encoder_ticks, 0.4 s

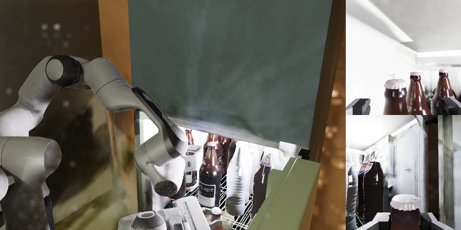R joints 62 -94 -113 -133 138 143 161, 514 -423 133, 96 -28 4, -28 -96 0, 30. L joints -30 40 -22 -102 93 67 -95, 548 -111 247, 57 82 10, 82 -57 0, 77. Camera 84 -994 684, 43 85 -31, 89 -45 0
2749,975,757,533,3617,3671,3881,30,1710,2506,1795,885,3107,2811,962,77

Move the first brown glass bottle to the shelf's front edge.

2749,975,757,533,3617,3671,3881,0,1734,2491,1796,860,3105,2827,952,78
